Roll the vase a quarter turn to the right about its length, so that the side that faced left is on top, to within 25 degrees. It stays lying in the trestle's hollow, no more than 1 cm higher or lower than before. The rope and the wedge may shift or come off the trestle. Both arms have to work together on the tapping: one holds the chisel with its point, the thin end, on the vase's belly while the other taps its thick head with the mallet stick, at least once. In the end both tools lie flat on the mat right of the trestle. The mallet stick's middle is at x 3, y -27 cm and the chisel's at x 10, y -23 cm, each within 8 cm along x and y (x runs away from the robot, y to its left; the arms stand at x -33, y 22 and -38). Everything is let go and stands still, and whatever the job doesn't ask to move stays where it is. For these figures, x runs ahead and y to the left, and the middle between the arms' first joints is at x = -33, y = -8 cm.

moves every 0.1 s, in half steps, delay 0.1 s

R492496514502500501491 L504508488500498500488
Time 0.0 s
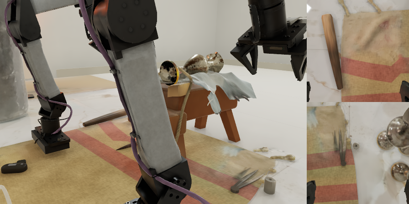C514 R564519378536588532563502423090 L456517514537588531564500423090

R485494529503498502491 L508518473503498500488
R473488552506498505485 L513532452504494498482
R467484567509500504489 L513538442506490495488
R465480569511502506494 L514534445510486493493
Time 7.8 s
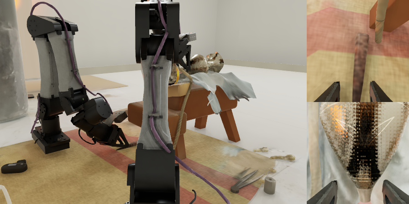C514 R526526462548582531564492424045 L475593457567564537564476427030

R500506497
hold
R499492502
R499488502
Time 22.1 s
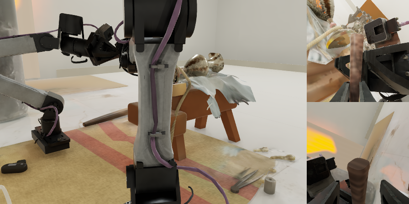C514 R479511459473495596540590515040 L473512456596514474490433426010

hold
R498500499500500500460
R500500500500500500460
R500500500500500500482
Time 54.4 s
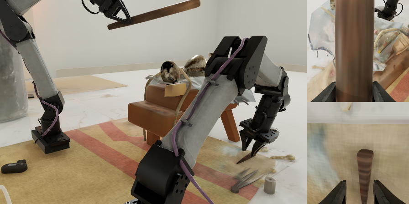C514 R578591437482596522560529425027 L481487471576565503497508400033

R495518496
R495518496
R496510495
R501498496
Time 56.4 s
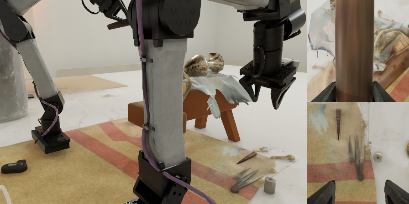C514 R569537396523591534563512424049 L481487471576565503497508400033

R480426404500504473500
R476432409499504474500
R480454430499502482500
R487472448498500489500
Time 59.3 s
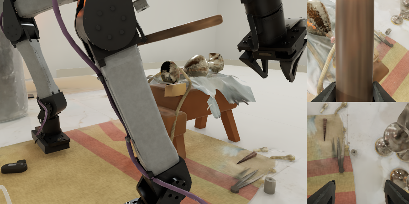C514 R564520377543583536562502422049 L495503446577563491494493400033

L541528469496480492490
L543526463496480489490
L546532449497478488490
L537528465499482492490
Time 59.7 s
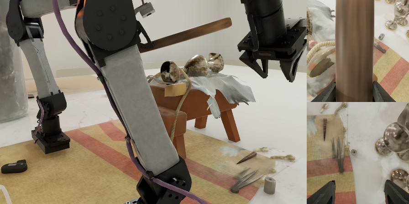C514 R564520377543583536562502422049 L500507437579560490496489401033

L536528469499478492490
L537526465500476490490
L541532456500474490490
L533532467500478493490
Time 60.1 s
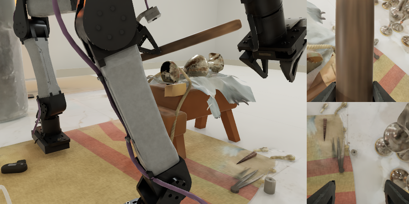C514 R564520377543583536562502422049 L505510427582557492500486401033

L533538473501476496490
L532538471501474496490
L537546461501472496490
L527536470502478497490
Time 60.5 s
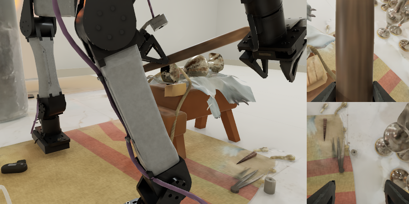C514 R564520377543583536562502422049 L510517418582556495505484401033

L528530476500476497490
L530524477498474496490
L537530468497472498490
L527530478500476500490
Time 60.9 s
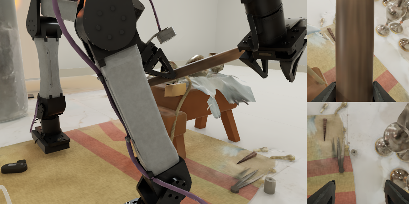C514 R564520377543583536562502422049 L514524409581558498511482402033

L522544481502476504490
L522550487501474506490
L527558480501472508490
L517552490504478508490
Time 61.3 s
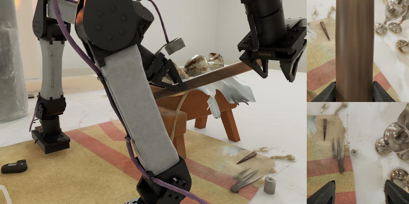C514 R564520377543583536562502422049 L519531401580560500517478404033

L512562497506478512490
L512568501506476515490
L519576492506474519490
L510566500510478517490
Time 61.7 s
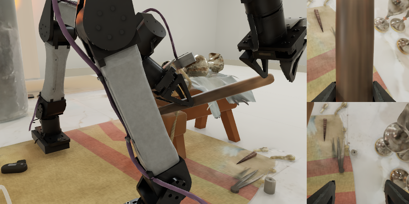C514 R564520377543583536562502422049 L523540395576565503525474407033

L505576506510478520490
L502582511510476523490
L510590507509472524490
L502578514512478521490
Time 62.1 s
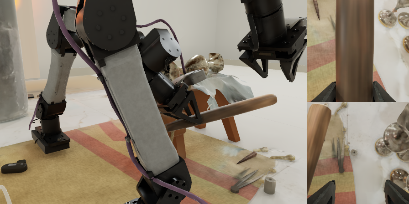C514 R564520377543583536562502422049 L527549391571570507535473410033

L495588526514474525490
L495588534514472528490
L501584531514470525490
L499596552518462526490
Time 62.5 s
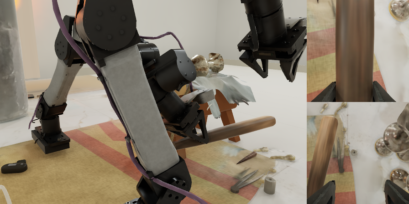C514 R564520377543583536562502422049 L530560388564576511545474414033

L494604578524454528490
L488578579525462524490
L483566592531460519490
L475556599534460515490
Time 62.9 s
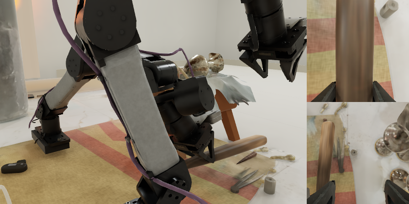C514 R564520377543583536562502422049 L534573391554582520560478423033

L480536586533468510490
L479546582534474508490
L477550578534480508490
L479546572532484507490
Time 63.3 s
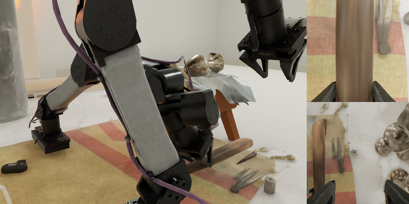C514 R564520377543583536562502422049 L534578395549582528570481431033

L478552566533488510490
L480552560531490509490
L481550558531492509490
L479546557531494509490
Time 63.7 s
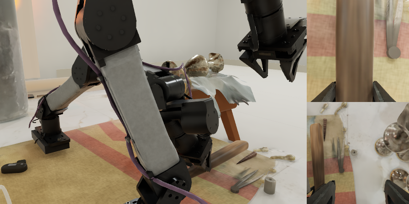C514 R564520377543583536562502422049 L533582397548582530572482433033

L479542557530494507490
L479534557530494507490
L481534556530494507490
L482530554530494507490
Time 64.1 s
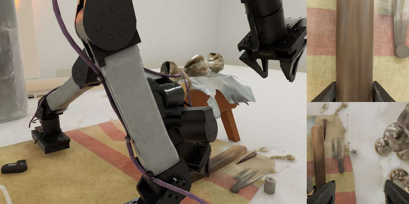C514 R564520377543583536562502422049 L533586397548582530572483433033

L481532556530494507490
L477534558531494509490
L477532558531494509490
L477526558531494509490
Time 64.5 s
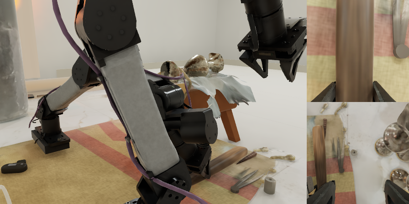C514 R564520377543583536562502422049 L533587397548582530572482433033

L479522557531494509490
L477522558530494510490
L477522558530494510490
L476522555530494510490
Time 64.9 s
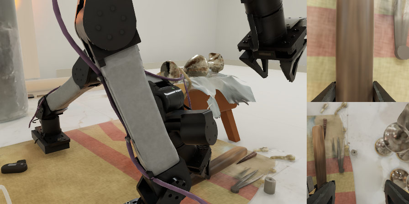C514 R564520377543583536562502422049 L533588399548581532573483433033

L481514546524496508490
L487504530518498506490
L492494517510498503490
L498490506
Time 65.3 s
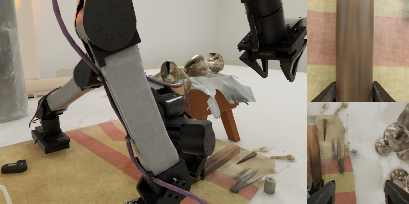C514 R564520377543583536562502422049 L531591404545580541574492434033

L501492498
L505492494
L506494492
L503496492
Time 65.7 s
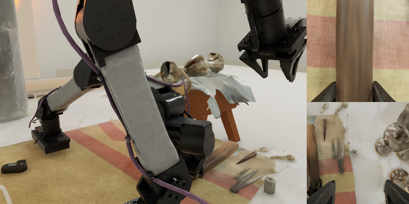C514 R564520377543583536562502422049 L530590405544579543575494434033

L501500496
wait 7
L498512499
L498522499
L497526500
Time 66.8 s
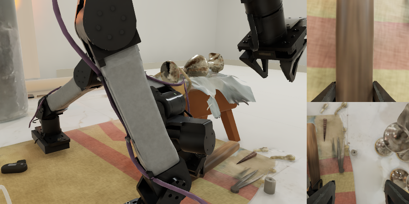C514 R564520377543583536562502422049 L531590404545579542575493434033

L497530500
L496524502500502503532
L496518499500502500532
L494512501500502500528
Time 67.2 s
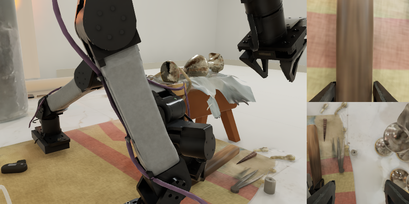C514 R564520377543583536562502422049 L531593404545579542575493434049

L494510501
L494504501
L494504498
L493504500
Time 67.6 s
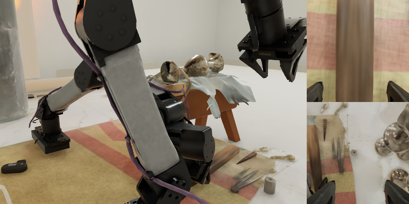C514 R564520377543583536562502422049 L531594405546578543575492434064

L494492498498502506500
L492480497496500505500
L493452492496500505500
L493422490496500505500
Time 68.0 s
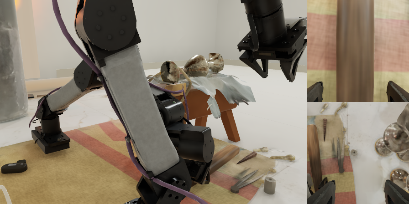C514 R564520377543583536562502422049 L531593405546577544575494434064

L482388481
L465368476
L442356471
L427348465
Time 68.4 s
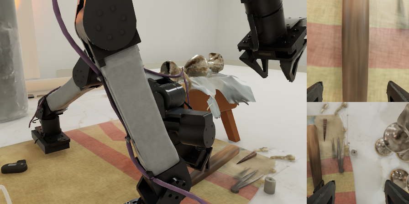C514 R564520377543583536562502422049 L529582403545578544575494434064

L432370471
L442398484
L462438501
L476464509
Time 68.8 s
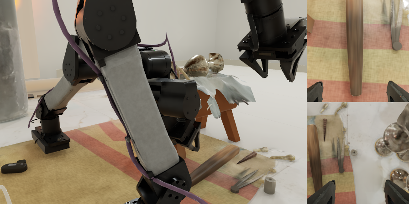C514 R564520377543583536562502422049 L521565396547578541573492432064

L486478512
L491478508
L494478505
L495478504
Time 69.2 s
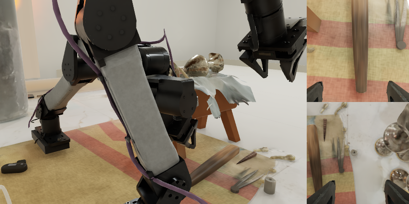C514 R564520377543583536562502422049 L519564397545578543574495433064

L498478503
L499478502
L501480498
L501488498
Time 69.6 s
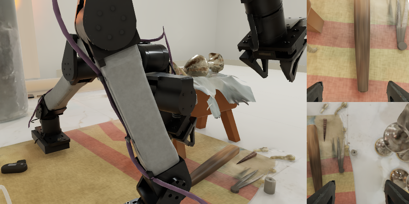C514 R564520377543583536562502422049 L519562398545578543574494433064

hold
L500506500
L499508502
L500508503
L502506501
L502506501
L500506500
L500506500
L500506500
L500506500
L500504500
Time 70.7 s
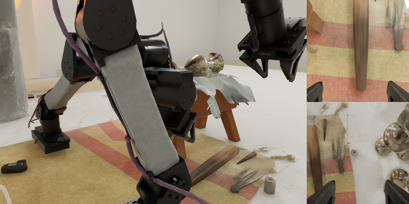C514 R564520377543583536562502422049 L519561398545579542575493434064

hold
hold
hold
hold
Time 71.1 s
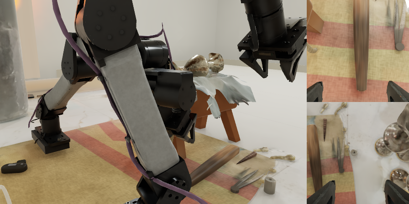C514 R564520377543583536562502422049 L519561398545579542575493434064

hold
hold
hold
hold
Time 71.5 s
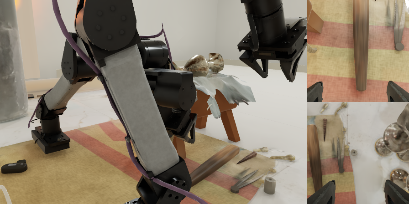C514 R564520377543583536562502422049 L519561397545579542575493434064

hold
hold
hold
hold
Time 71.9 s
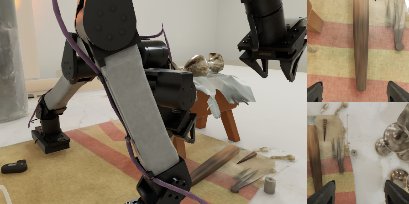C514 R564520377543583536562502422049 L519561397545579542575493434064

hold
hold
hold
hold
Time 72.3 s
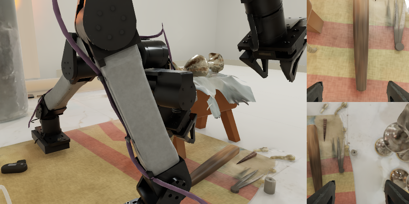C514 R564520377543583536562502422049 L519561397545579542575493434064

done
